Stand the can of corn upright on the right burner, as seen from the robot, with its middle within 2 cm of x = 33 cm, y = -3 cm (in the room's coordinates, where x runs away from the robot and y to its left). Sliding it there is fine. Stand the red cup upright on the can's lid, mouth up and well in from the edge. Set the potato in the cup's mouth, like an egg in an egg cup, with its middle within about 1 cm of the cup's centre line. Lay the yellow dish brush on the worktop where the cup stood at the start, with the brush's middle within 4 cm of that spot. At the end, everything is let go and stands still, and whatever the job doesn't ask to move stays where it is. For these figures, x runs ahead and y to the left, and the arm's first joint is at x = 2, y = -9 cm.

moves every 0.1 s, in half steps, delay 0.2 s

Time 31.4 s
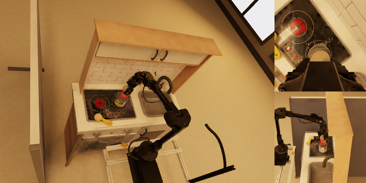C548 R573698404481598508461500408038

hold
R498502499500500500514
R500500500500500500513
R500500500500498500511
hold
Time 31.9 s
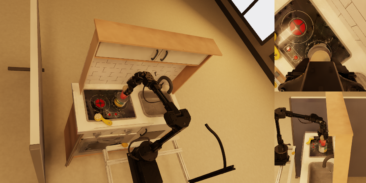C548 R573698404481598509461501408044

hold
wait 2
R501470502
R500442506
R491424495501498498500
R483418485502496494500
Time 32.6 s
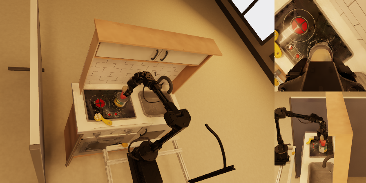C548 R573696403481598506462498407048

R470454465500494494500
R456490449502492494500
R454508440498490491500
R456520442498490491500
R455526446500490492500
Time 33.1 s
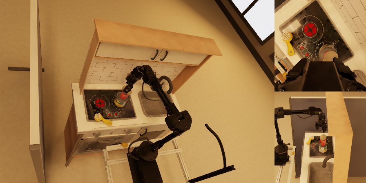C548 R566685397484599504466498406048

R454528448500490492500
R457534451500490494500
R458544455500490494500
R462550457499490489500
R476530473500494494500
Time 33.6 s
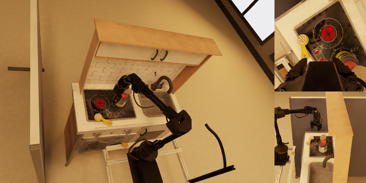C548 R556692384489599501474499404048

R478536475500494494500
R473548470500494492500
R471554463499490489500
R482536476500494494500
R487532486501496496500
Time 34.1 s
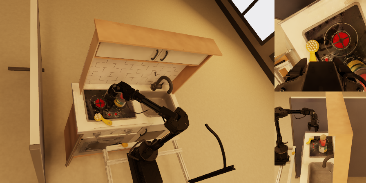C548 R548702376493600501480499402048

R490534491502496494500
R492536490500496494500
R496532491500498494500
R496524493
R495520495501498496500
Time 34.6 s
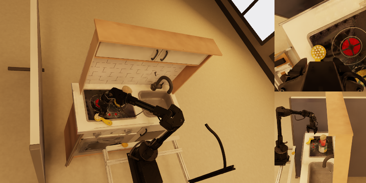C548 R545710373497600500484499401048

R497516497
R499516498
R501516498
R501516498
R502514499
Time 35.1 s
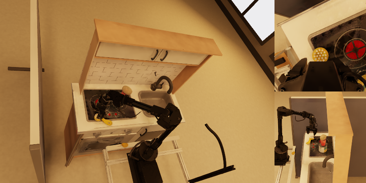C548 R545714372498600499485499401048

R502508501
R500506500
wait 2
R500516500
R500528500
R501536498
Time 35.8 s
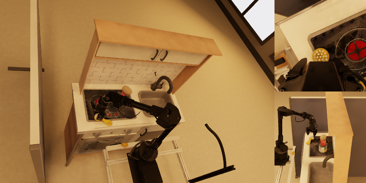C548 R545716372498600500485499401048

R501538498
R501534498
R501530498
R501522498
R502516499
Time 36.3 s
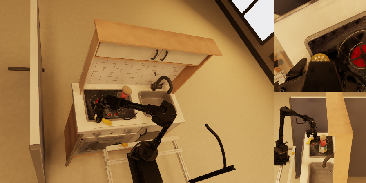C548 R545724372498600500484500401048

R500506500501498498478
R500502500501500498478
R500504500500500500485
R501504498500500500488
R501504498501500498488
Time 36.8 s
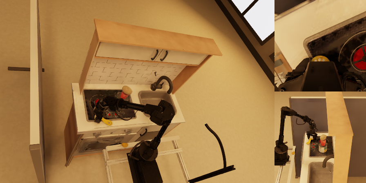C548 R545726372499600500485500401039

R499502498500500500488
R493476502500496500490
R488450507500492500490
R482436514500478500490
R474434520501464502490
R484456514503476503490
R494478507503494503490
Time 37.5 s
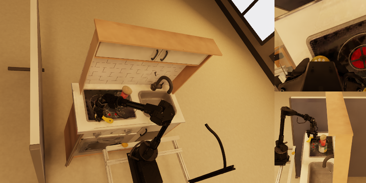C548 R545722372503600497490497401039

R499490502
R499490504
R499490502
R499490502
R499492502
R499494502
hold
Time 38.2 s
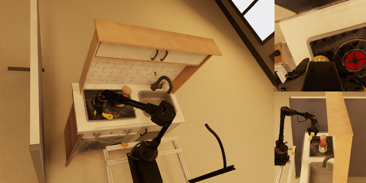C548 R542717374502600498500498400039

hold
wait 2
R491508512500484500490
R479514523500466500490
R474516526500464500490
R475518524499464498490
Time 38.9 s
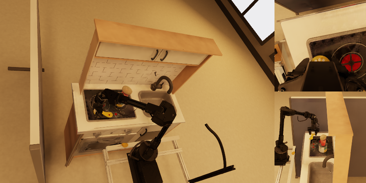C548 R541716375501600499507499400039

R475514524499464498490
R477512525499466498490
R479516525499466498490
R476516527499464498490
R478518527497466497490
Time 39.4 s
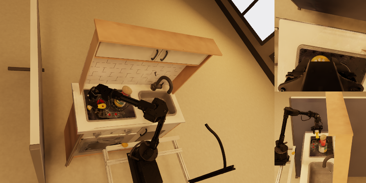C548 R532717380499600500546501411039

R476518527499466498490
R481522524499468498490
R485528519497472497490
R492524512497480497490
R500522506499494498490
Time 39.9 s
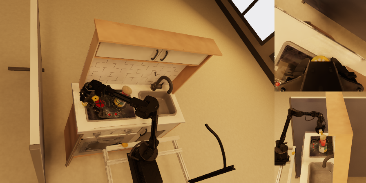C548 R526719385499600501572501431039

R505522504
R508522502
R508522502
R508524502
R508524500
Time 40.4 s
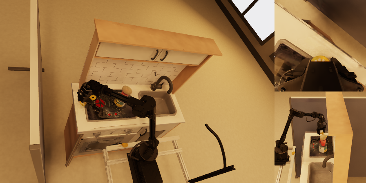C548 R524722387499600501578501438039

R506516502
R505512504
R505510505
R505510504
R503510503
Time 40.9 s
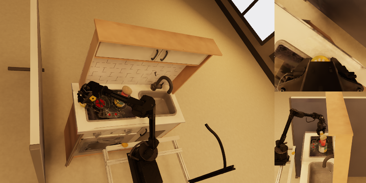C548 R524724387499600501578501438039

R505508505
R503508503
R504504501
hold
hold
hold
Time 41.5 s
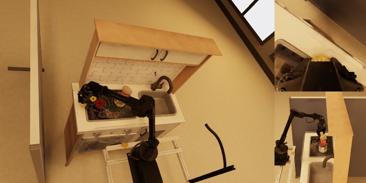C548 R525725387500600500578500437039

hold
R500500500499500502514
R500500500499500502513
R499500502500500500510
hold
hold
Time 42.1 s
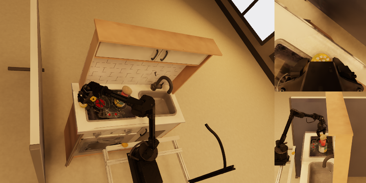C548 R525725387499600500578501437048

hold
hold
R495470503
R488438505
R486416496
R483402485
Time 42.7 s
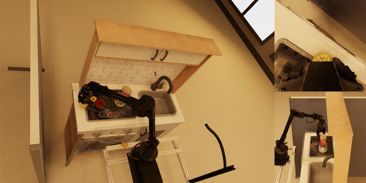C548 R526724387502600498578497437048

R475404477
R469422471
R477458477
R489482487
R497496495
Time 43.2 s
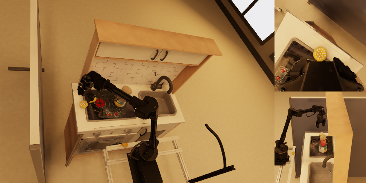C548 R522705385502600498578497438048

R499496496
R499496496
R499496496
R499498498
R499496498
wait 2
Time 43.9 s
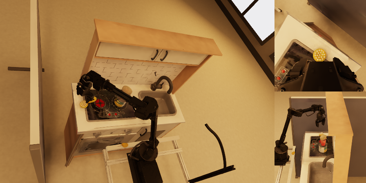C548 R521704384502600498578497438048

hold
hold
hold
hold
hold
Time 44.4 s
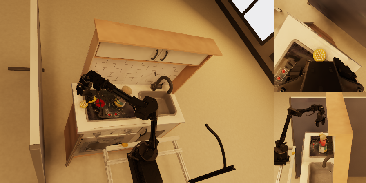C548 R521704384502600498578498438048

hold
hold
hold
hold
hold
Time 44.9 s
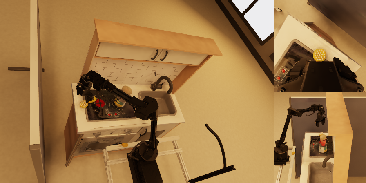C548 R521704384502600498578498438048

hold
hold
hold
hold
hold
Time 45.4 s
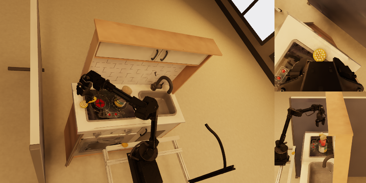C548 R521704384502600498578498438048

done
